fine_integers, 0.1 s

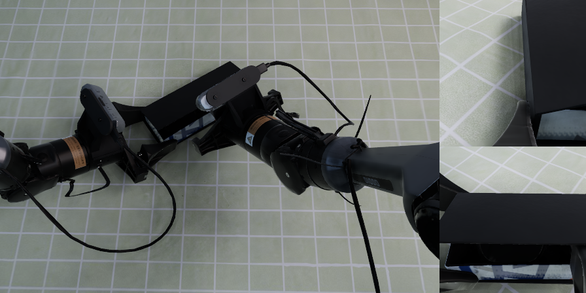R 389 31 49, 65 52 -55, 62 -78 -1, 0. L 367 122 15, 54 -74 -39, -80 -60 2, 66. Camera -23 -7 707, 46 4 -89, 4 -100 -2
38947,3134,4873,-23779,-8180,-12775,0,36711,12163,1500,20333,-9999,13285,6592

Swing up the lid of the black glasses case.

42048,4878,7883,-23527,-8103,-13132,0,36136,11573,1417,20076,-10320,13093,5151
